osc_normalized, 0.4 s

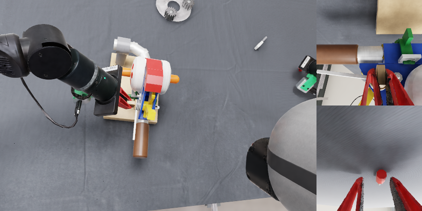R 522 -599 25, 44 -29 -85, 55 84 0, 28. L 340 124 169, -9 -62 -78, 99 -15 0, 9. Camera 153 198 700, 31 -25 -92, -10 -97 24

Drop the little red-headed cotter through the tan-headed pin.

[0.009, -0.007, -0.024, 0.000, 0.000, 0.000, 0.36, 0.000, 0.000, 0.000, 0.000, 0.000, 0.000, 1.00]
